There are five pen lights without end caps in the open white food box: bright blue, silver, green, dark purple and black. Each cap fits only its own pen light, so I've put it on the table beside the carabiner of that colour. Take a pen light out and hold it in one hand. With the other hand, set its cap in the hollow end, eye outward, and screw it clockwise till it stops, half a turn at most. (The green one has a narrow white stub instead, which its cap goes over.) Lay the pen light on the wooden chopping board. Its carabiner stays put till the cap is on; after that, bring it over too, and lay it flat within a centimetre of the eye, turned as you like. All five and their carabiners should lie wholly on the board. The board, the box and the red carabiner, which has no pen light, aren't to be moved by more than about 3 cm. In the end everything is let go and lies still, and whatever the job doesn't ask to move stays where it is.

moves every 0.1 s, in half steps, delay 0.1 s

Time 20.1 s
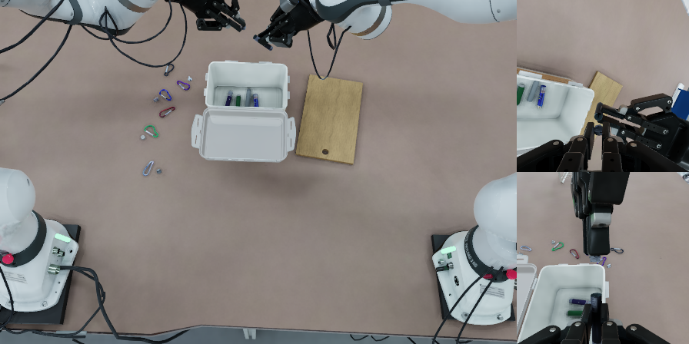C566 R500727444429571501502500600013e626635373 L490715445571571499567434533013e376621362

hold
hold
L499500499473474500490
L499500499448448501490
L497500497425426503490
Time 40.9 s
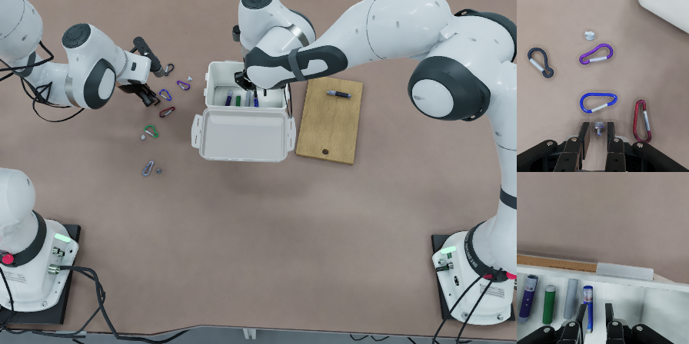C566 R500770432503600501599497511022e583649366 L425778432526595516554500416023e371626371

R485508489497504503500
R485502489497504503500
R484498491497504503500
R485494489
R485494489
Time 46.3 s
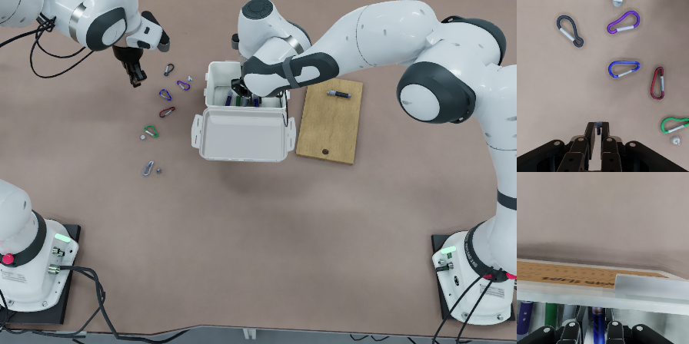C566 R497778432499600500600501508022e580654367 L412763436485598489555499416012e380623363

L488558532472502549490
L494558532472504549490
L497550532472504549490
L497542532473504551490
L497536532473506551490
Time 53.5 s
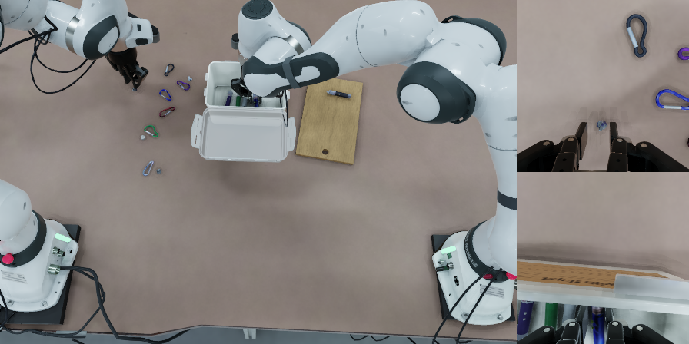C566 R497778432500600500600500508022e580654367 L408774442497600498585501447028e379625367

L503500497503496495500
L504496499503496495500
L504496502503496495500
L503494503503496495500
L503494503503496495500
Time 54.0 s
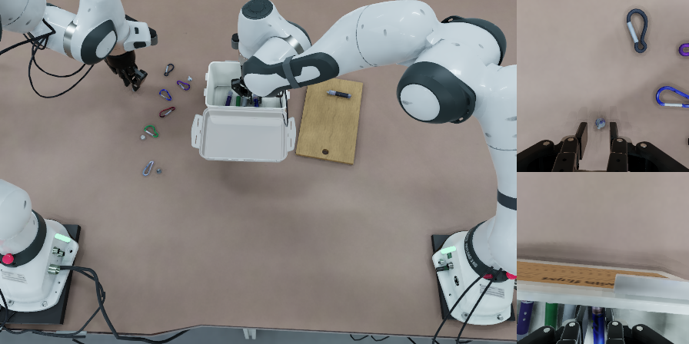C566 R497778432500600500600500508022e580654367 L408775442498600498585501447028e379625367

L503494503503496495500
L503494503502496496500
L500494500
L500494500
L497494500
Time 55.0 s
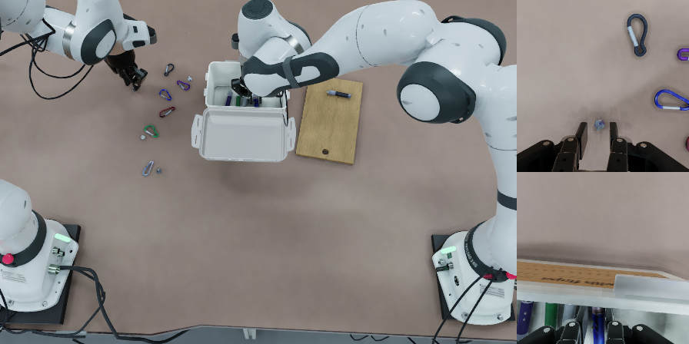C566 R497778432500600500600500508022e580654367 L409774442500600499586500448028e379624367

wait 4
L500508500
L500514503
L501520504
L502524506
L502528506
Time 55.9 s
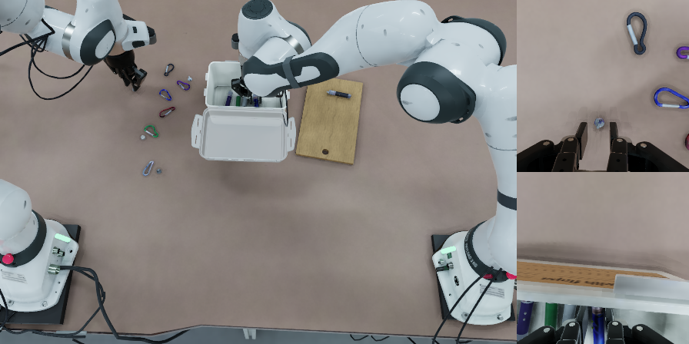C566 R497778432500600500600500508022e580654367 L409774441500600499586500448028e379624367

L502530506
L501532504
L501530504
L500524506
L501520507
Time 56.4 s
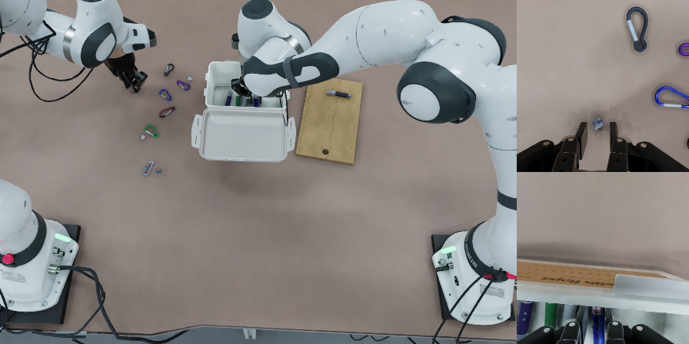C566 R497778432500600500600500508022e580654367 L409777441500600499586499448028e379625368

L502518509
L502518509
L502518509
L502516509
L502512509
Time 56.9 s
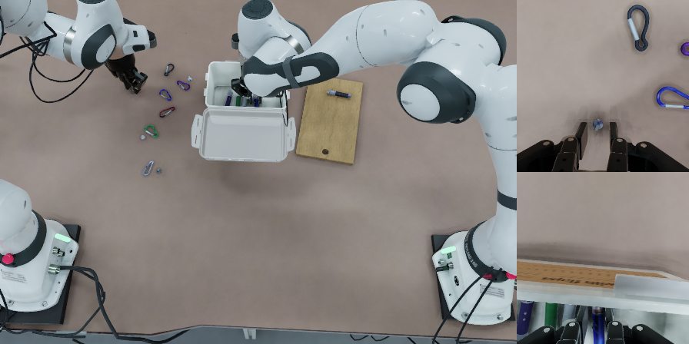C566 R497778432500600500600500508022e580654367 L408778441500600499586499448028e379625368

L502506509
L504502510
L502498509
L502498506
hold
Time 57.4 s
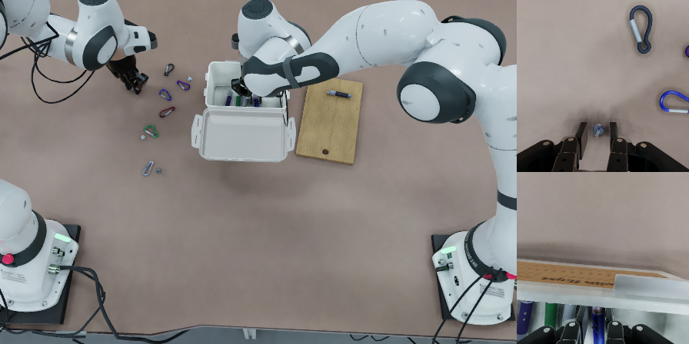C566 R497778432500600500600500508022e580654367 L409779442500600499586499448028e379626370

hold
L497500497
L496500498
L496500498
L497498497
hold
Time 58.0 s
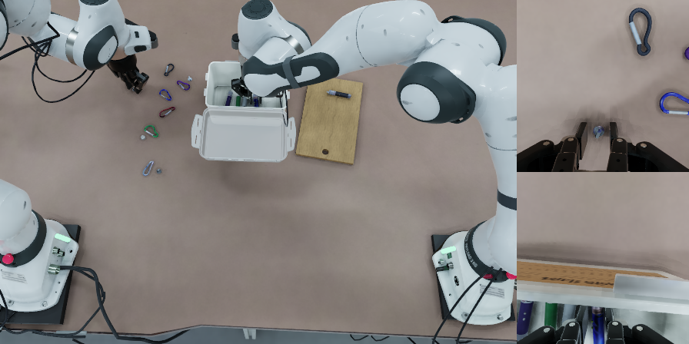C566 R497778432500600500600500508022e580654367 L409779442500600500585500448028e380627370

hold
hold
hold
hold
R500504500 L500500500
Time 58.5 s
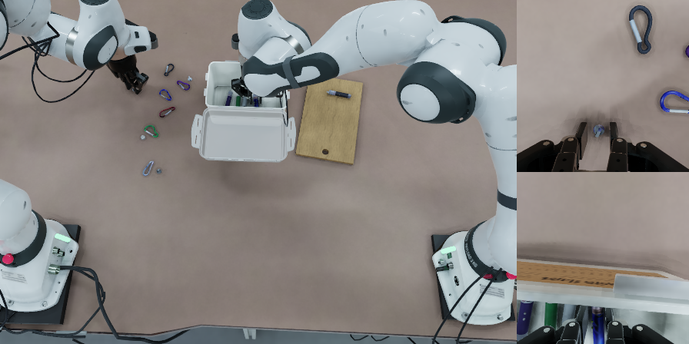C566 R497778432500600500600500508022e580654367 L409779442500600499585500448028e380627370

R500506500 L500504500
R500508500 L500506500
R500508500 L500508500
R499508501 L500508500
R497508503 L500510500
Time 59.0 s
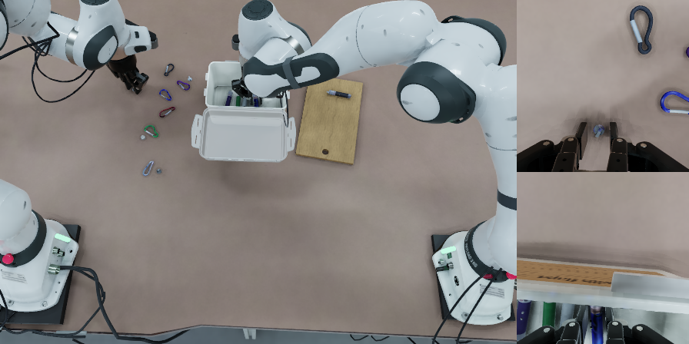C566 R498779431500600500600500508022e580654367 L409779442499600499586500448028e380627370

R497508503 L500510500
R497510503 L500512500
R497512503 L501512501
R497512503 L501514501
R497514503 L501516501501500499494
R497516503 L501518501501500499494
R497516503500500500477 L501518501501500499491
R497516503500500500477 L501520499
R497516503500500500478 L501518499501500499494
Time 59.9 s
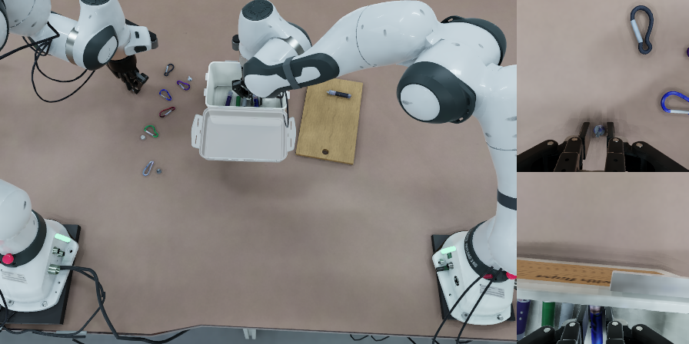C566 R498779431500600499600500508014e580654367 L409779442499600499585500448020e380627370

R498516504501500499486 L500516500
R498514504501500499486 L500514500501500499481
R498512504501500499486 L499512499501500499484
R498508504 L499508499501500499484
R498504504 L499506499501500499489
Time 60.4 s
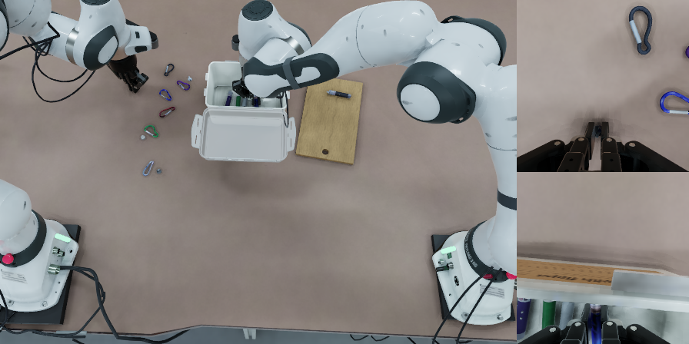C566 R498779431500600499600500508013e580654367 L409779442499600499585500448011e380627370

R498474504 L499506499501500499489
R498444507 L499504499501500499489
R498414507
R498414507
R499408508501488507490 L510466499502496496490
R499412508501476513490 L524428500502492493490
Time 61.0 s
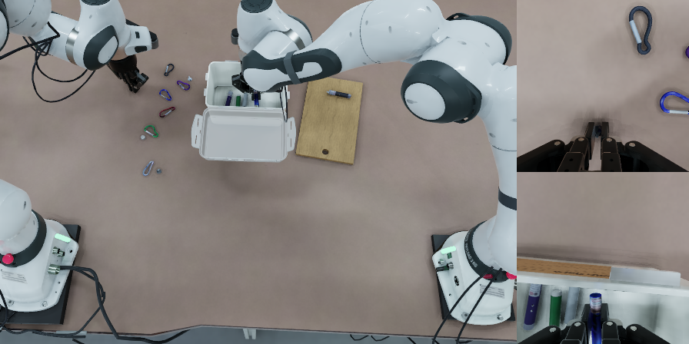C566 R497770433500600501600500508013e582651366 L409779442499600499585500448011e380626369

R505424509500466518490 L545410500501486486490
R509432508500460521490 L565398495498480480490
R508442506502462520490 L569406490497478479490
R505446503503464521490 L570416489494476476490
R503446500503464521490 L571426490495474473490
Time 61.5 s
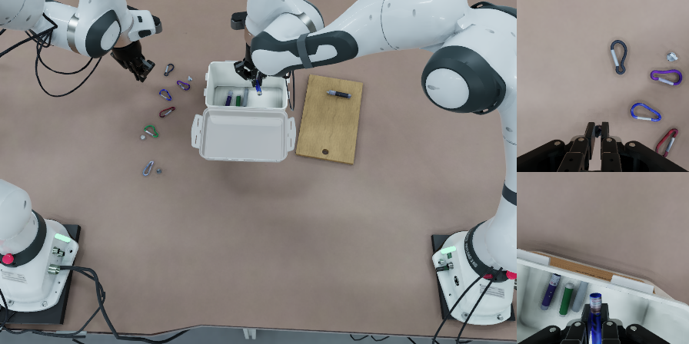C566 R498760436491600501596508528013e589645367 L419765443507600500590494456011e379622363

R500448497501466523490 L570434494495474473490
R500444497501464523490 L573432494493474474490
R500442500504464523490 L575430495493474474490
R500444503504466523490 L574430496493474474490
R500444503507466523490 L575426495492474473490
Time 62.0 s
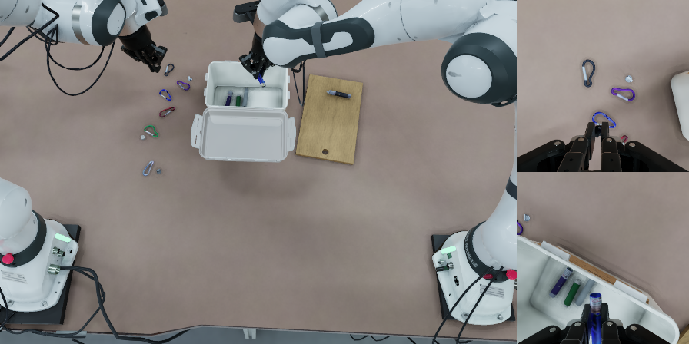C566 R498753438480598501586517548013e595641368 L432755443520598500594480471011e378619358

R501442501507466523490 L575424495492474473490
R501444501507468523490 L571428496490476474490
R501444501507466523490 L572426497490476474490
R503444503510466523490 L575426497489474472490
R503446503510468523490 L572428497489476472490
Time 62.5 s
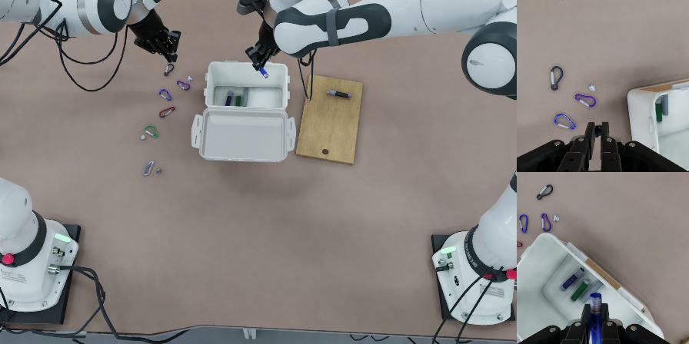C566 R499746440469595501573523565013e602638368 L445744444533594499593467486011e378618355

R503448503513468523490 L575426497489476472490
R503450503513468523490 L577424499486476472490
R503454503513470521490 L574426499487476474490
R503456503514470522490 L574424499486476472490
R503458503516470524490 L577424499486476472490
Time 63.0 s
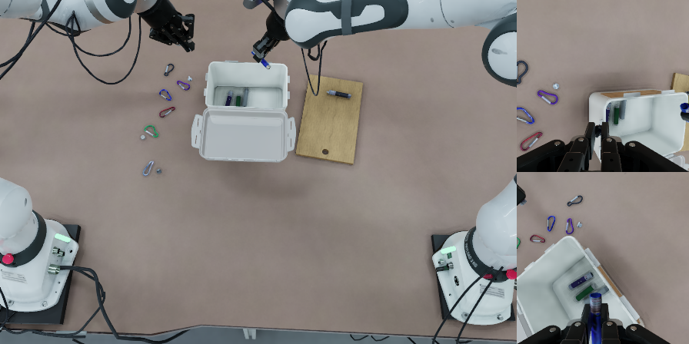C566 R499740442459591501556525579013e608636369 L459733444545589499589455501011e379617354

R503460503516470521490 L574426499486478472490
R504464502517470522490 L577424499486478472490
R503464503517470522490 L578422498485478471490
R500468503517472522490 L574428499486480472490
R500470506518472524490 L574430499483480472490
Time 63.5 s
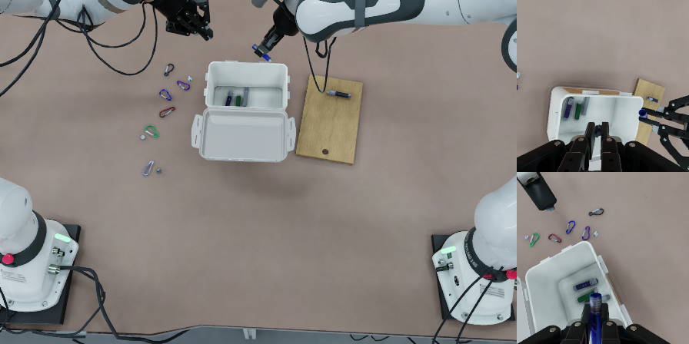C566 R500735442449586501537521590013e615635370 L472722444557582499581444516011e380617353

R498472507518474524490 L569434500483480472490
R495476507518474524490 L565440501485480474490
R492478509518474524490 L561458502487484477490
R491478511520476525490 L557472501488486481490
R491478511518478524490 L551484503490488482490
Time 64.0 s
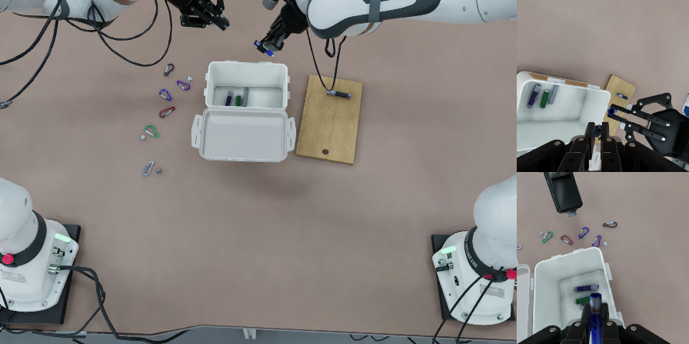C566 R500732443441581501519512597013e621635372 L482713444566575498573437528011e380617353

R492482509513484521490 L542490505492490485490
R492484509510486518490 L538498509497494487490
R492484509510488518490 L533504511498494489490
R492484509510488518490 L533506513499494490490
R492484509513488518490 L533508513499494490490
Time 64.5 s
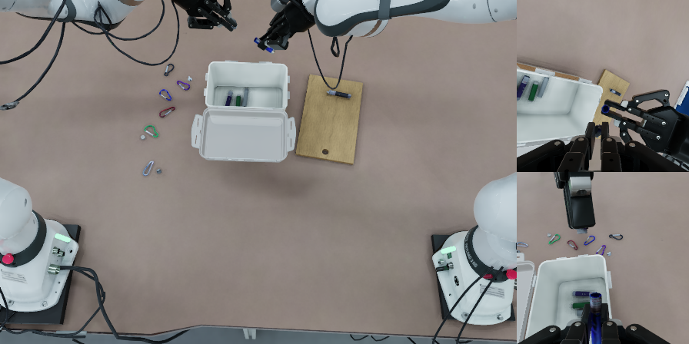C566 R500730443435576501508506599013e626637374 L485714443568574497571437532011e381618354

R494486508513488518490 L533508513501494492490
R495488510512488516490 L532506512501494492490
R495490507506492513490 L528502513501494492490
R495492510504496510490 L525498513501494492490
R495492510502498509490 L520494514501494492490
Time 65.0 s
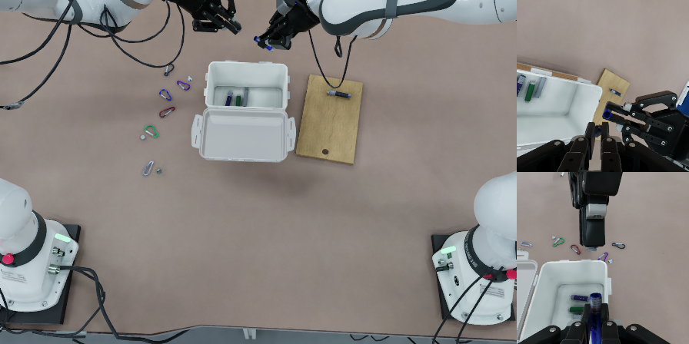C566 R500729443432573501502501600013e630638376 L488716443568573496571437532011e382619356

R494492508502500509490 L518492514502494490490
R494492508502500506490 L516492512501494492490
R495494507501500507490 L516494512502494493490
R498496504 L514496509502496493490
R498498504 L511498506503498495490
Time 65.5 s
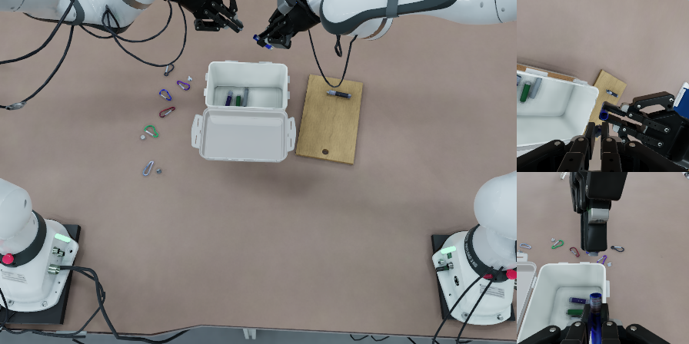C566 R500728444430571501502500600013e630639377 L489715444569572498568435534011e382619356

L505500503
hold
hold
hold
hold
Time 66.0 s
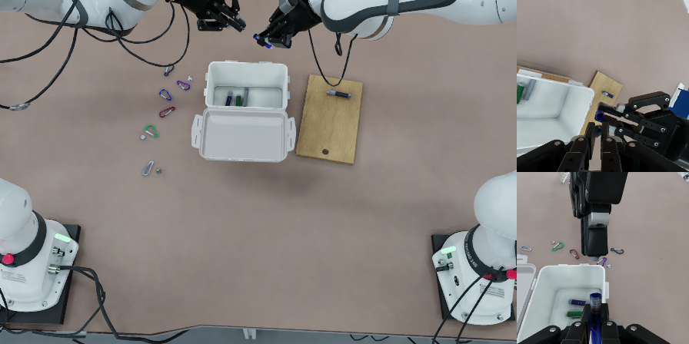C566 R500728444429570501502500600013e631640377 L490715444571571499567434533011e383619357

hold
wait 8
L499498499469470501490
L499498499439440501490
L499500499413416502490
L499500499403404503490
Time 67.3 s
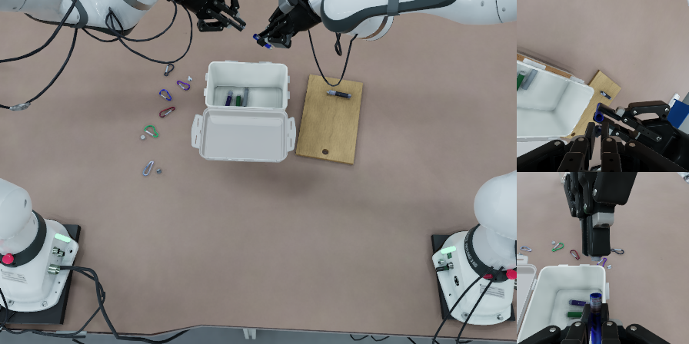C566 R499728444429570501502500600013e631640377 L490715445571570499557443560011e383619357

L506508495420424504490
L516512491443446502490
L522516489462466502490
L519514491476478503490
L517518498479480503490
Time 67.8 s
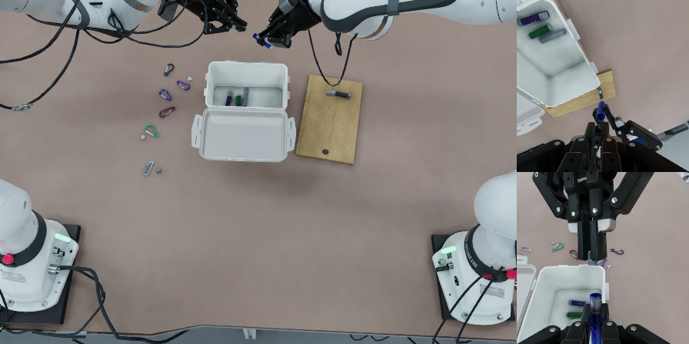C566 R499728444429570501502500600013e631640377 L491716443571570498530472591011e383620357

L517518504479480503490
L518518505479478503490
L517516507483480502490
L519516507479476503490
L519516507473472503490
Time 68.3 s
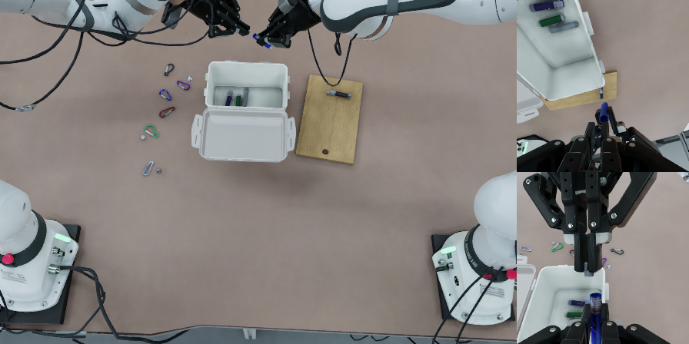C566 R499728445429570501502500600013e631640377 L493718443571570498521482596011e384620358

L517512507479476503490
L512510508486484502490
L509508508491490502490
L508506506494494502490
L508506506494494502490
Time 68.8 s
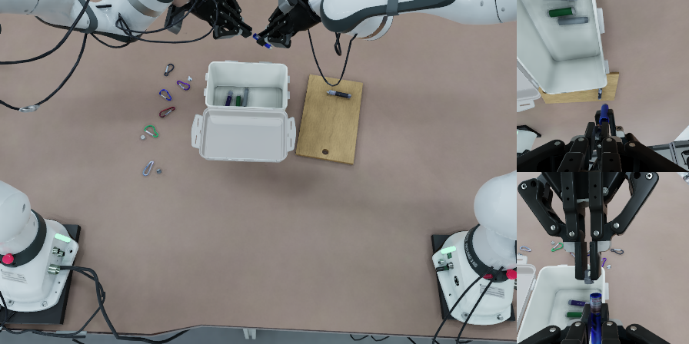C566 R499728445429570501502500600013e631640377 L494719443571570498513490599011e385621359

L508506503497496503490
L508506503
L504504502
L501504504
L497502503
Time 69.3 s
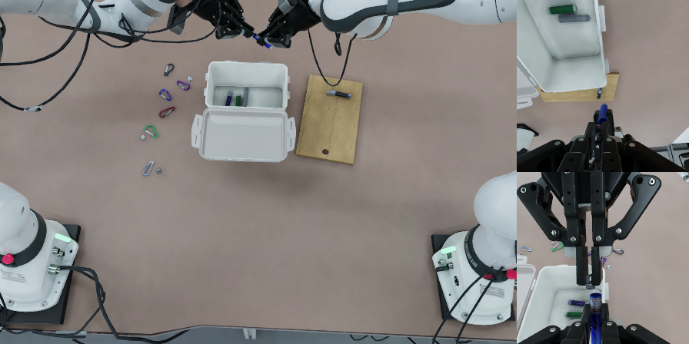C566 R499728445429570501502500600013e631640377 L495720443571571498511492599011e386622359

L497500503
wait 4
L496502498
L497504500
L503510500
L508514501
